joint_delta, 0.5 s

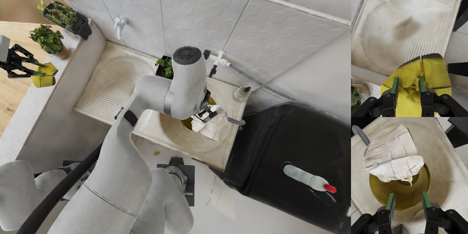R joints -56 -31 42 -139 6 109 121, 375 -418 298, -17 -20 -96, -64 76 -5, 50. L joints -66 -26 66 -119 -3 113 90, 517 278 369, 6 -45 -89, -100 -2 -5, 37. Camera 232 -336 929, 16 3 -99, 4 -100 -2

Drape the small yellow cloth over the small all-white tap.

R500500500500500500500501 L527540408464464614295463
